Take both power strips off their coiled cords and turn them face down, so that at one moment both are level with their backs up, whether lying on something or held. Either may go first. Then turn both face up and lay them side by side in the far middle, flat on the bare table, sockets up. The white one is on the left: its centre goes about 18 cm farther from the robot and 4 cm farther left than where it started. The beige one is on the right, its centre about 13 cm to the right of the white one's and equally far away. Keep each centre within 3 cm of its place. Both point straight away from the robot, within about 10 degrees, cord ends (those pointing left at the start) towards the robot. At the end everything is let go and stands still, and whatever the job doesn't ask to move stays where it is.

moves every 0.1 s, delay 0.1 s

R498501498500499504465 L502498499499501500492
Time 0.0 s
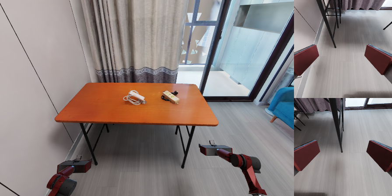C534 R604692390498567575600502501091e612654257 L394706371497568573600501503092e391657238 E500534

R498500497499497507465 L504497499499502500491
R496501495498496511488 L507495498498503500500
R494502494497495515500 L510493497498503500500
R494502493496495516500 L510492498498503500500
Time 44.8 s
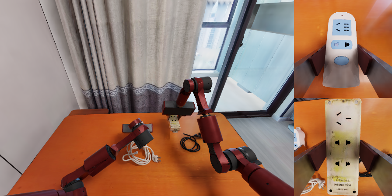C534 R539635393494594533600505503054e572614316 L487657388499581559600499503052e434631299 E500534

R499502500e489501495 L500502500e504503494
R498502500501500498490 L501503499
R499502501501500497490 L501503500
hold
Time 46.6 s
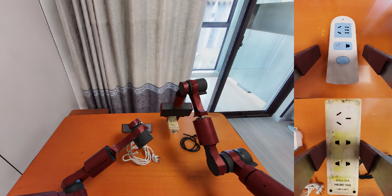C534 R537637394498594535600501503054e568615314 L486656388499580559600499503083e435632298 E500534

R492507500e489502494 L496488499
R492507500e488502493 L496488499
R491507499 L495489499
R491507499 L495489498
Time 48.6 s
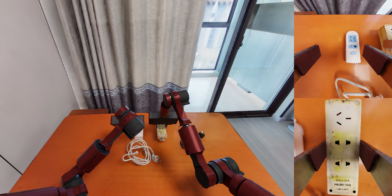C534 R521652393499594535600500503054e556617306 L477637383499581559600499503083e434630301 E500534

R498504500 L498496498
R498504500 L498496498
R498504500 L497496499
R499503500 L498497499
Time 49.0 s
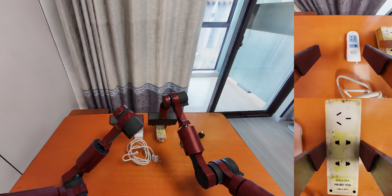C534 R520653393499594535600500503054e555617305 L476635382499581559600499503083e434630301 E500534

R499503500e494499496 L498497499
R499503500e493499496 L498497499
R498502499 L499498499
R499502499 L499498499
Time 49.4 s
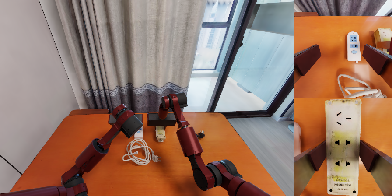C534 R520655393499594535600500503054e554618304 L475634381499581559600499503083e434629302 E500534

R500503500 L499498499
R500503500 L499497500
R500502500 L499497500
R499502500 L498497499
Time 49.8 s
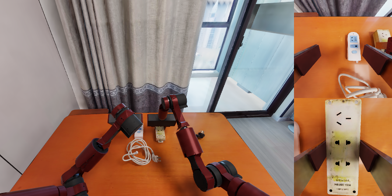C534 R520656393499594535600500503054e554618303 L475633381499581559600499503083e434629302 E500534

R499502500 L498498499
R500503500 L499498499
R500503500 L499498499
R500503500e495499497 L499497499
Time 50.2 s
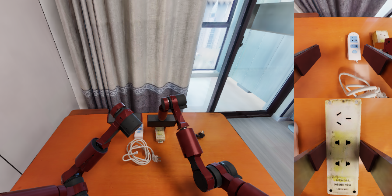C534 R519657393499594535600500503054e554618303 L474632381499581559600499503083e434629302 E500534

Re494498497 L499498500
hold
hold
hold
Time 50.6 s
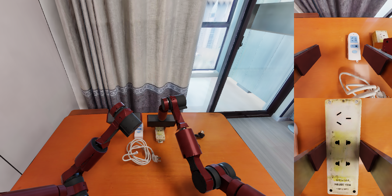C534 R519657393499594535600500503054e552618302 L474631381499580559600499503083e434629302 E500534

hold
R500500499500500500522
R500500500500500500522
R500501500499500500513
hold
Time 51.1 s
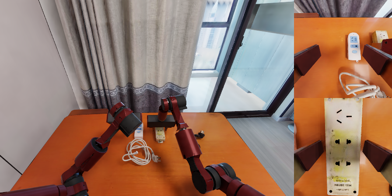C534 R519658393499594535600500503076e552618302 L474631381499581559600499503083e434629302 E500534

hold
hold
R500489499500500500506
R501478499500500500506
R507464496
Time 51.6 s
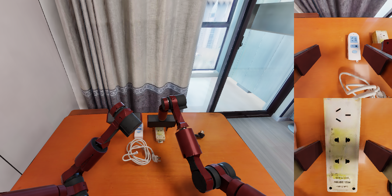C534 R520654392499594534600500503082e552617303 L474631381499581559600499503083e434629302 E500534

R512454492
R517453488
R520455485
R516466489
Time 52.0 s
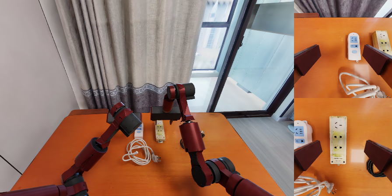C534 R526635387499594534600500504082e552613306 L474631381499581559600499503083e434629302 E500534

R511475493
R506487497e496495501
R501497500e495498498
hold
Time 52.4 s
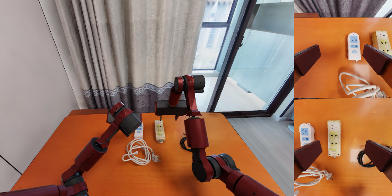C534 R530627386499594534600500503082e552611307 L474631381499581559600499503083e434629302 E500534

hold
hold
hold
hold
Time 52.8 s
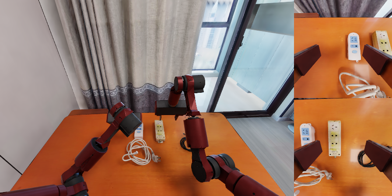C534 R530627386499594534600500503082e552611307 L474631381499581559600499503083e434629302 E500534

hold
hold
hold
hold
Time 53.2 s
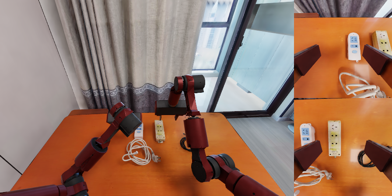C534 R530627386499594534600500503082e552611307 L474631381499581559600499503083e434629302 E500534

hold
hold
hold
hold
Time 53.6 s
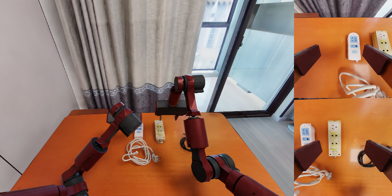C534 R530627386499594534600500503082e552611307 L474631381499581559600499503083e434629302 E500534

done
